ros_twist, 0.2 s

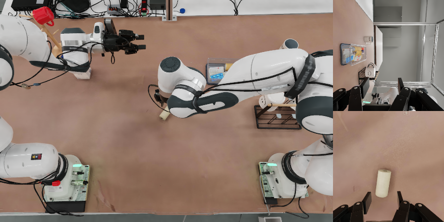R 292 25 112, -3 3 -100, -43 -90 -1, 54. L 531 134 305, 2 -100 0, 0 0 100, 61. Camera -85 18 1038, 36 1 -93, 0 -100 -2

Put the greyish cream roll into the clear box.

right_twist: {linear: {x: -0.011, y: 0.022, z: 0.000}, angular: {x: -0.02, y: 0.01, z: -0.11}}
right_gripper: {position: 0.054}
left_twist: {linear: {x: -0.005, y: 0.002, z: -0.002}, angular: {x: 0.00, y: 0.01, z: 0.00}}
left_gripper: {position: 0.060}
